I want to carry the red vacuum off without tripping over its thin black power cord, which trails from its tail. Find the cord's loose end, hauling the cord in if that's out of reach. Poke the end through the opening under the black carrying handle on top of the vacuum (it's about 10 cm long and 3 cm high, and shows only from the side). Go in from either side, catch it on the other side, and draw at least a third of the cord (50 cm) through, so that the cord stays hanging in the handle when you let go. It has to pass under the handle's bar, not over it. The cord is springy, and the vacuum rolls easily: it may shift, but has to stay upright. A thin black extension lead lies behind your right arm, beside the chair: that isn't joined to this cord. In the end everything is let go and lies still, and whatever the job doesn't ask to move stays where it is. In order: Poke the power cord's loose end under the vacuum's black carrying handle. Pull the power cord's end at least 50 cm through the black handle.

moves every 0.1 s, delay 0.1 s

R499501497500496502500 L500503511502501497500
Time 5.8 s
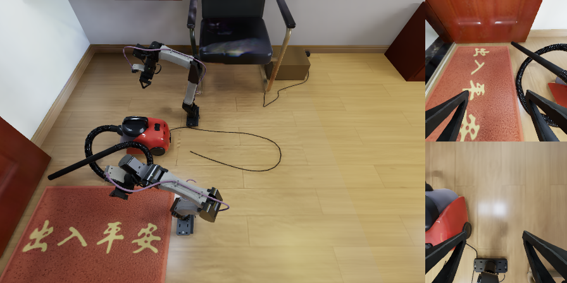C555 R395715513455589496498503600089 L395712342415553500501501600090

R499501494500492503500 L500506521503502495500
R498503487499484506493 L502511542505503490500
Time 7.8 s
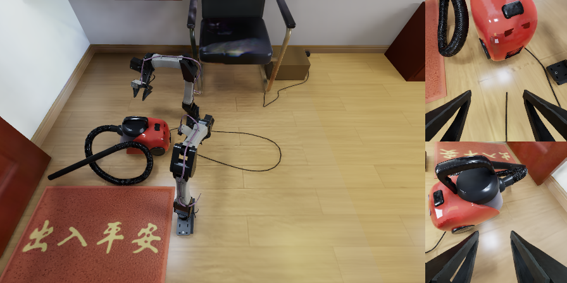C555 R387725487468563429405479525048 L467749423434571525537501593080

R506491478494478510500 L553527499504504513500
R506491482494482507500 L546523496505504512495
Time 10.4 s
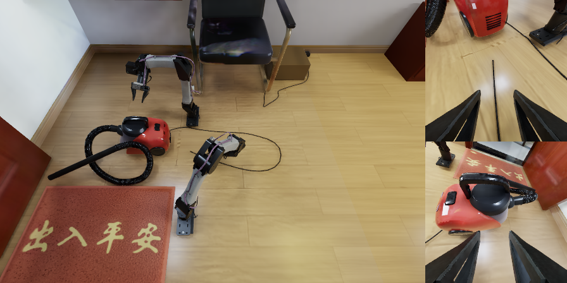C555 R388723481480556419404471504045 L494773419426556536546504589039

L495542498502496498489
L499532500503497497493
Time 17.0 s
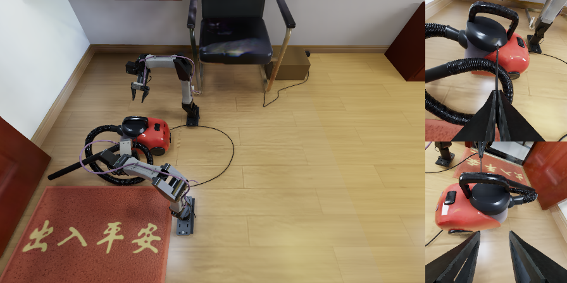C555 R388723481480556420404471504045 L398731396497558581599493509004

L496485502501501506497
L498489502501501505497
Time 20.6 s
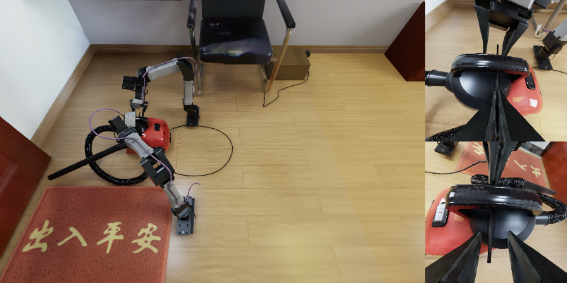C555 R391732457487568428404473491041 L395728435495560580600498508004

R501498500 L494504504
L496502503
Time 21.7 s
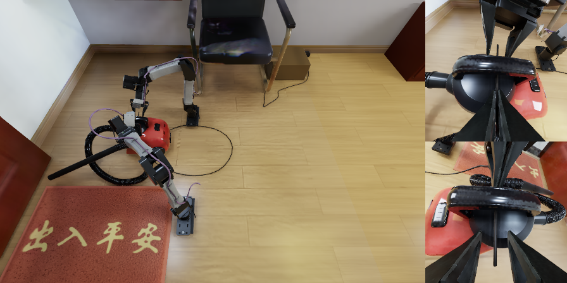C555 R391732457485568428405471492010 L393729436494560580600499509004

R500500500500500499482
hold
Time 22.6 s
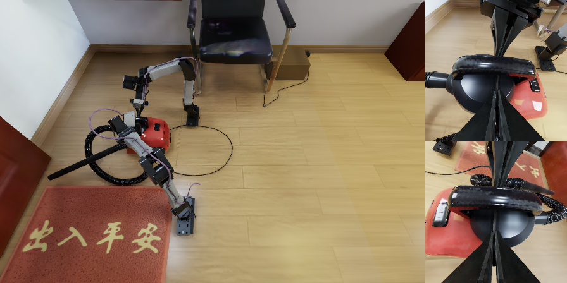C555 R391732458486568428404472492003 L394729436494560580600499509004

hold
L500501499499500499532
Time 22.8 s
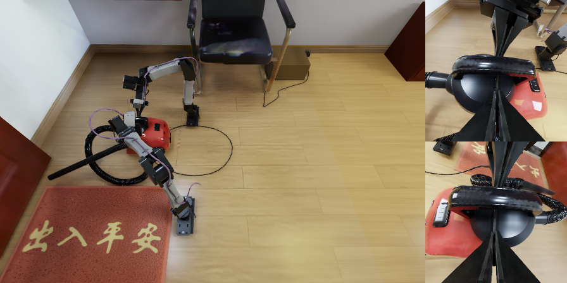C555 R391732458486568428404472492003 L394729436494560580600499509008

L500501499499500499532
L500501499499500499523
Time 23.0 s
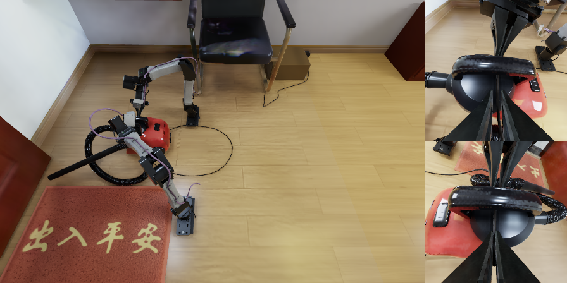C555 R391732458486568428404472492003 L393729436494560580600499509034

hold
hold
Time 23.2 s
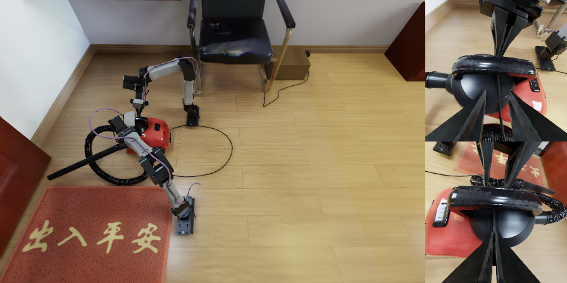C555 R391732457486568428404472492003 L394729436494560580600499509035

hold
L501491494
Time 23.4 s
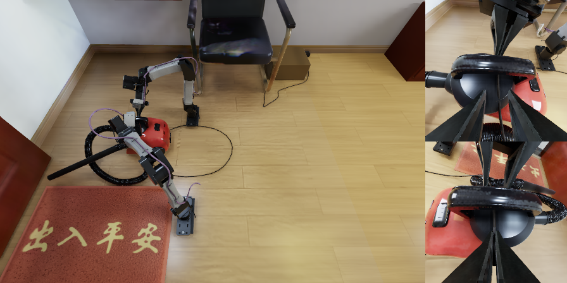C555 R391732457486568428404472492003 L394729436494561579600498509035

L502482488
R498499510501501502497 L504466474501500501510
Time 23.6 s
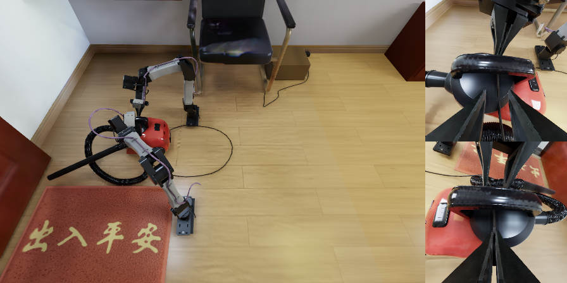C555 R391732458486568428404472492003 L394728435495562579600497509037

R496499519502502504497 L506451460501500501510
R492499537503504506497 L512444444502501502509
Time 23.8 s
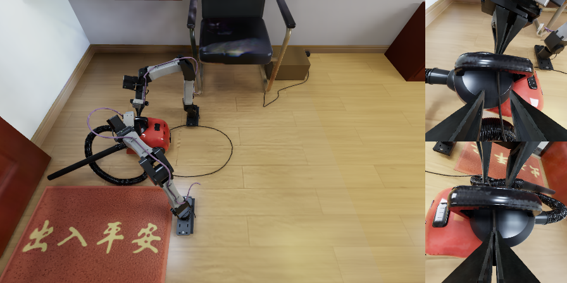C555 R391732459485568428404472493003 L393726431494563578599496511044

R491498551505505509497 L520443437503503502500
R491499560506505510497 L526457437502504501505
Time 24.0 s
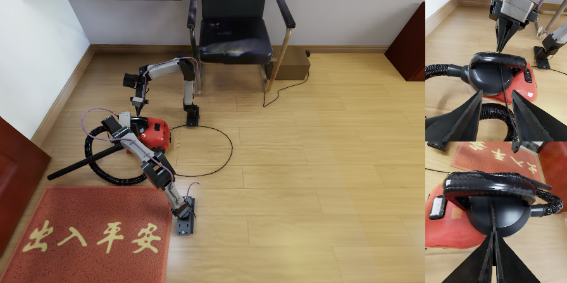C555 R388733467480569430405470497003 L393715422491561579599499512048

R492498561507504510497 L527470442501505499500
R491500562508504510497 L525482452500505498500
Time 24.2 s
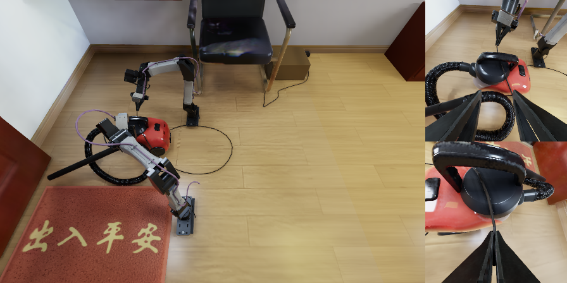C555 R385733480472570435406465503003 L396707410490559580599500513050

R488503563508505509497 L524489459499505497500
R485510565509506506497 L522492470499505498500
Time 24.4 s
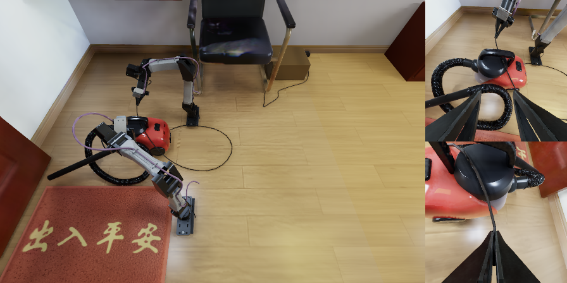C555 R383732488466571438408461505003 L397706406490560579599500513050

R482516566509508504497 L520492477500505498500
R481518567509508503497 L516493486501505499500
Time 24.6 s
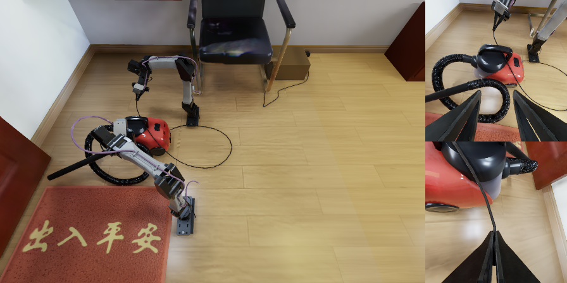C555 R379734499462572442409459510003 L399706402492561578599498512050

R481517568510509503497 L512492491502504500500
R479518569511509503497 L510491495503503501500
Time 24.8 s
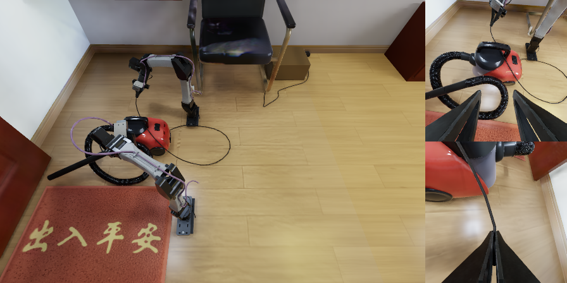C555 R376737510458573446410459514003 L399706401493562578599497511050

R478520568511509503497 L509490497503503502500
R478524568510509502497 L508490497503503502500
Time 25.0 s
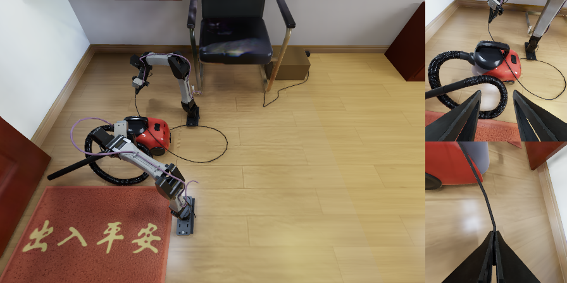C555 R373739520454574452411457518003 L400706401494562578599497511050

R478527568509509502497 L508490497503502502500
R479530568508509501497 L507491497503502502500
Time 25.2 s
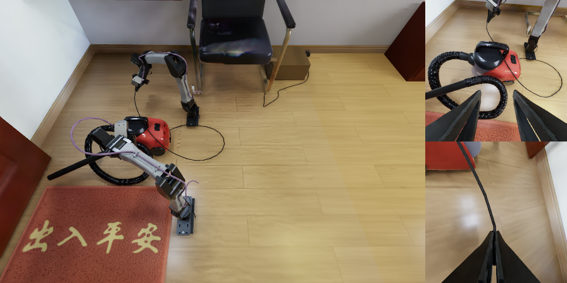C555 R369744530451576456413457522003 L401705400494561579600497509050

R479531568508509500497 L505495498
R479534567507508500497 L502500500
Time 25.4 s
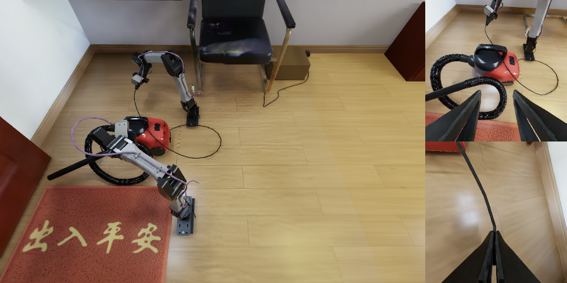C555 R366749541449577460414457526003 L402702400494559580600499508050

R480537567506508499497 L500504501
R481540565505508498497 L499506501
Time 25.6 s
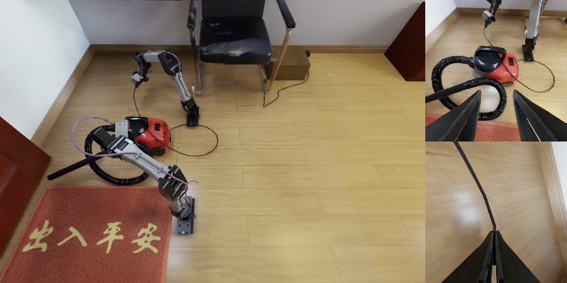C555 R361756553448578465415457530003 L402702400494559580600499508050

R482542564505508497497 L498506500
R484542562504507497497 L499505501
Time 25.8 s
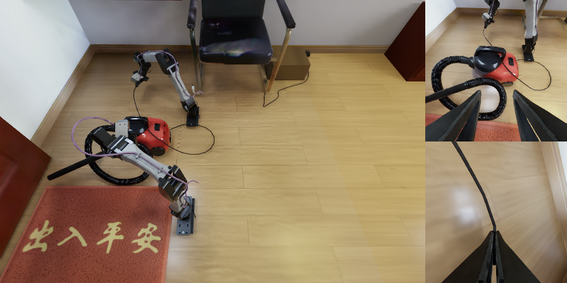C555 R358761561447578467416457533003 L402703400494559580600499508050

R485541560504507497497 L498504501
R488538555503507497497 L498503501
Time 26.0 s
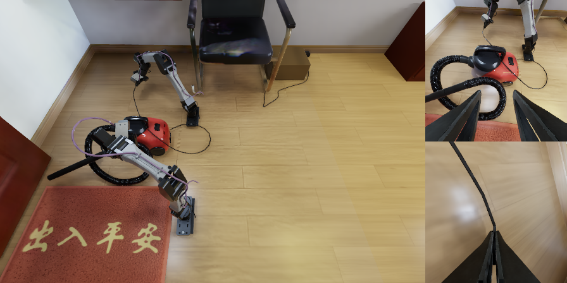C555 R354769573446579471417457536003 L402703400494559580600499508050

R491535548502507496497 L498502501
R495529538501506496497 L498502501
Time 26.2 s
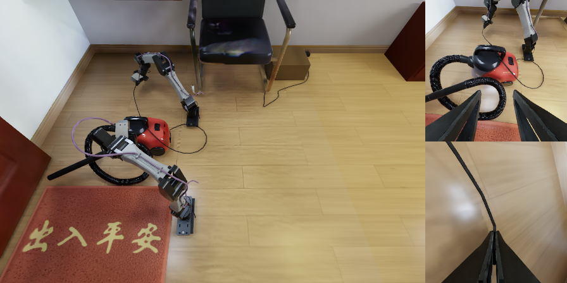C555 R351773579445579473418456537003 L402703400494560580600498508050

R497526532500505495497 L498501501
R502521523499504495497
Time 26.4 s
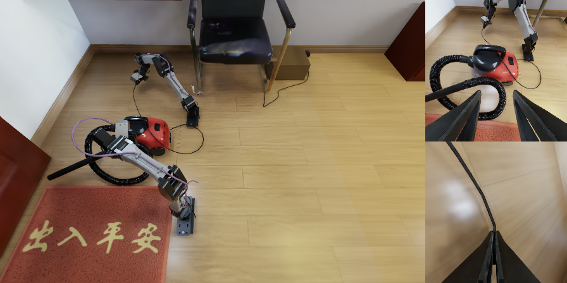C555 R349776584445579475419456539003 L402703400495560580600498508050

R504519517499504495497
R508515509499503494497
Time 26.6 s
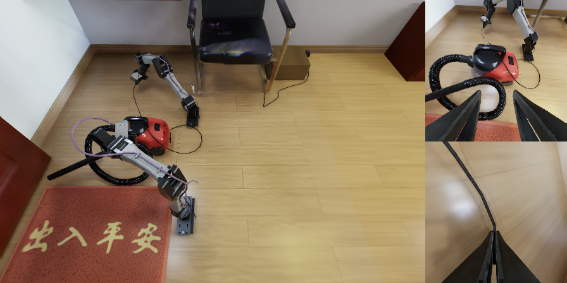C555 R348778587445580476419456539003 L402704400495560580600498508050

R509512505499503495497
R508509504499502496497
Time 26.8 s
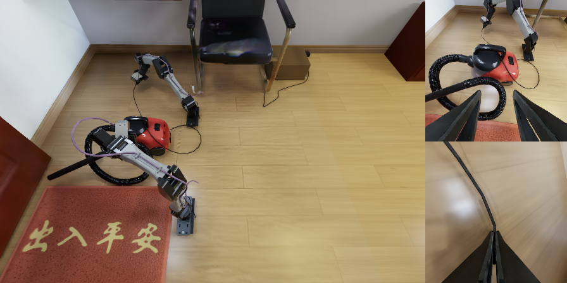C555 R348778588445580476419457540003 L402704400495560580600498508050

R508509503499502496497
R508509503499502496497
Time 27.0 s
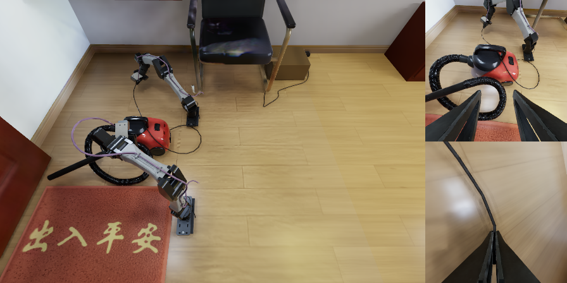C555 R348779588445580476419457540003 L402704400495560580600498508050

R508509503499502496497
R507508503499502497497
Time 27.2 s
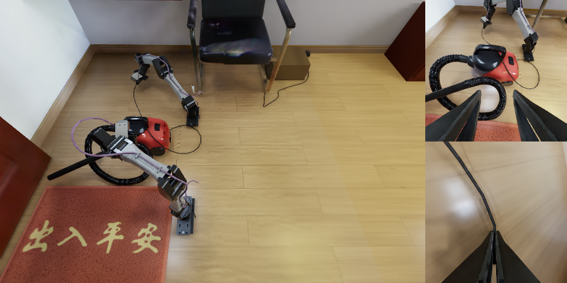C555 R349779588447581476419458541003 L402704400495560580600498508050

R505506502
R502504501
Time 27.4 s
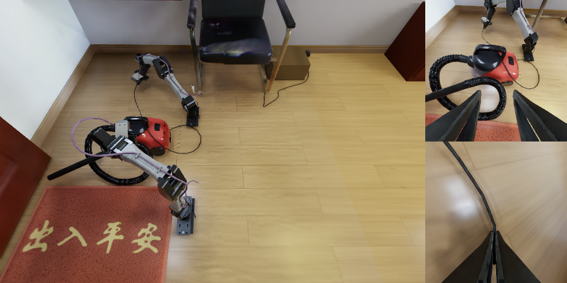C555 R350780589447582477419459541003 L402704400495560580600498508050

R501503499
R500502498
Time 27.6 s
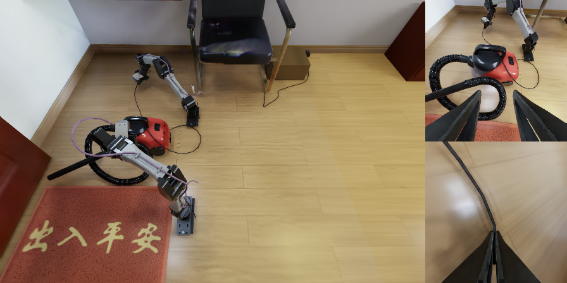C555 R350780589447582477419460542003 L402704400495560580600498508050

R500501498
R500501498
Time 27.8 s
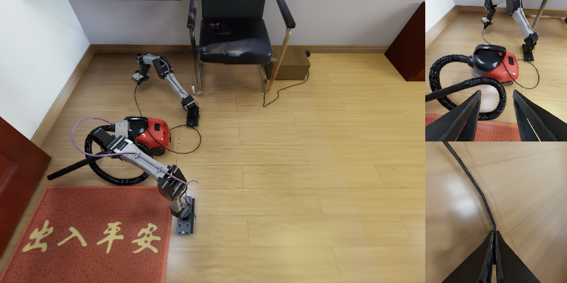C555 R350780589447582477419460542003 L402704400495560580600498508050

hold
R500501498
R500501498
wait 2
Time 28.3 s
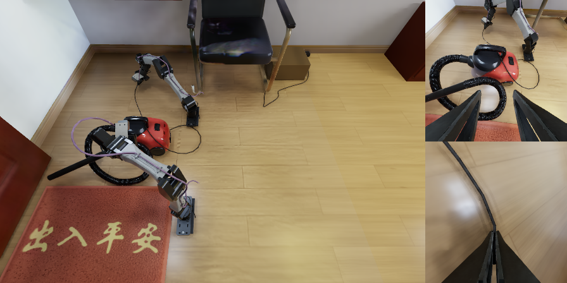C555 R350781589448582476418460542003 L402703400495560580600498508050

hold
hold
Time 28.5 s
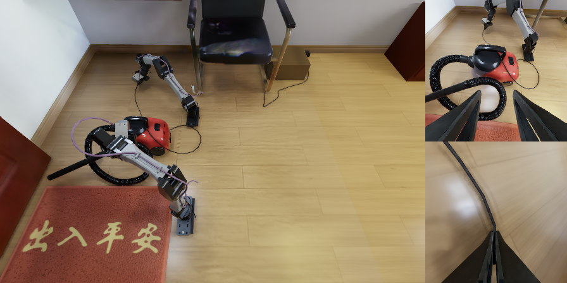C555 R350781589448582476418460542003 L402703400495560580600498508050

hold
R499498500500500500540
R499498500500500500540
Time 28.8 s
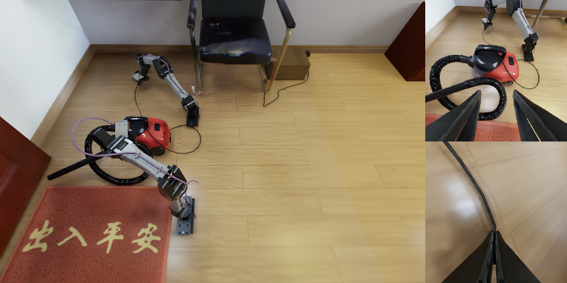C555 R350781589448582476418460542029 L402703400495560580600498508050

R499498500500500501528
R499498501
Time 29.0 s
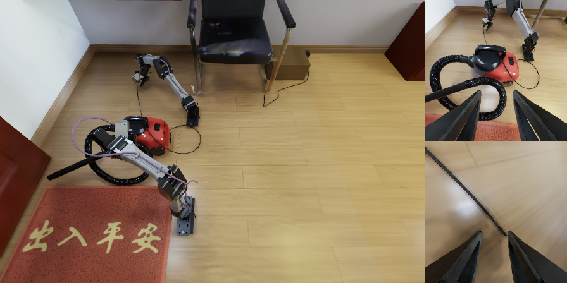C555 R350781589448582476418460542043 L402703400495560580600498508050

R499498501
hold
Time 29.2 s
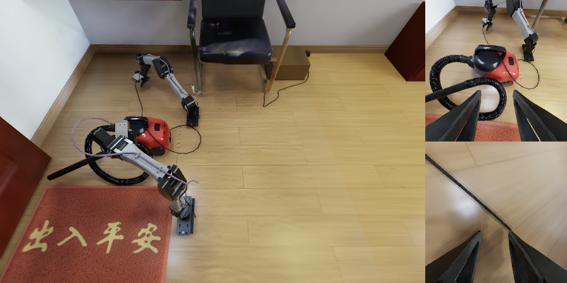C555 R350781589448582476418460542044 L402703400495560580600498508050

hold
hold
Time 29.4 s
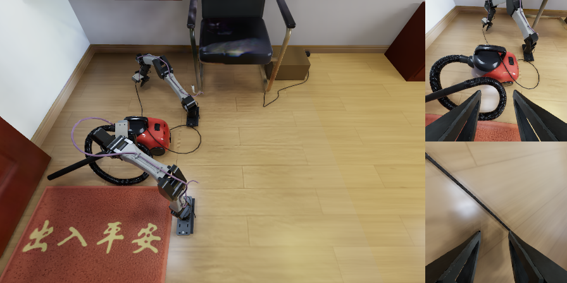C555 R351781588448582476418461542044 L402703400494560580600498508050

R502488500
R505477500
R512456498
R519434497
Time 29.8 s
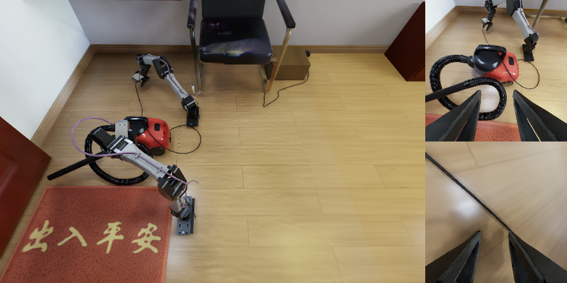C555 R352781588449583475418463543044 L402703400494560580600498508050

R526421495502499502506
R529414493504499504506
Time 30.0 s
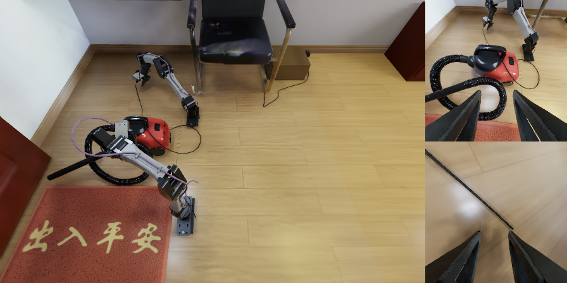C555 R355773587450583475418464544046 L402703400494560580600498508050

R528425490503498504506
R526442487502498502500
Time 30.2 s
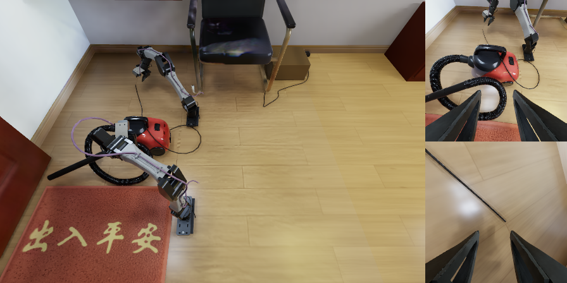C555 R359760588448582478419460543051 L402703400494560580600498508050

R522463487
R518476487498498499500
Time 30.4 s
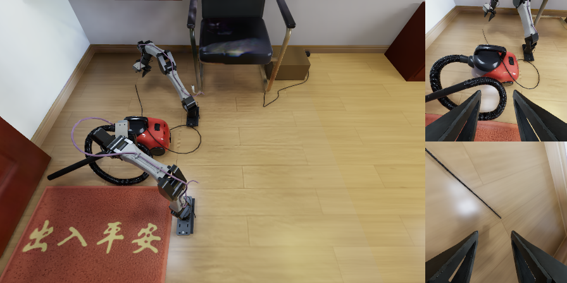C555 R361753586447582478419459543052 L402703400494560580600498508050

R513483490
R509485493
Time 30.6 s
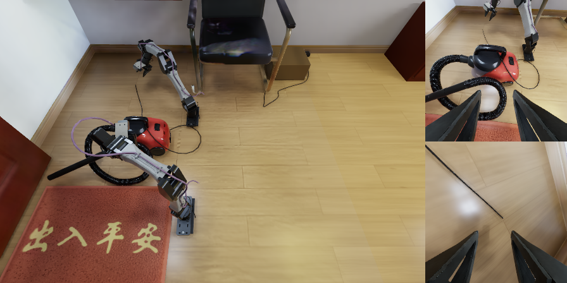C555 R363753585449583477418462543052 L402703400494560580600498508050

R506484495
R505484496501498503500
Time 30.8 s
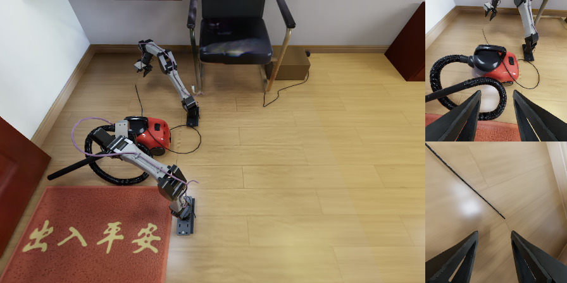C555 R364754585449583476418463544052 L402703400494560580600498508050

R504483496501498503500
R504483497502498503500
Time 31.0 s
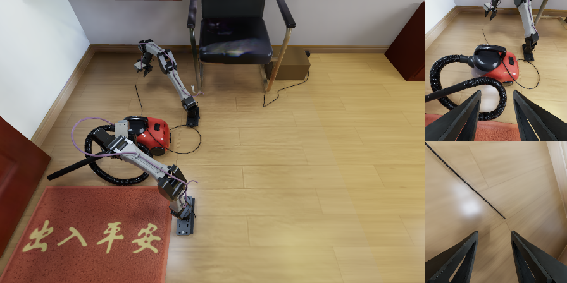C555 R364753585449583476418463543052 L402703400494560580600498508050

R503484498502499503500
R502489498
